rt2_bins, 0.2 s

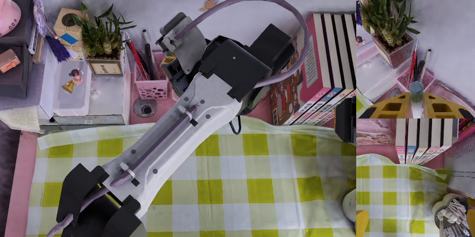R 274 -270 305, 44 3 -90, 1 -100 -3, 94. L 420 34 244, 66 56 -50, 69 -72 11, 9. Camera 61 31 813, 39 -1 -92, -2 -100 0

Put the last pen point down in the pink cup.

0 128 128 128 128 128 128 0 149 134 135 144 114 122 255
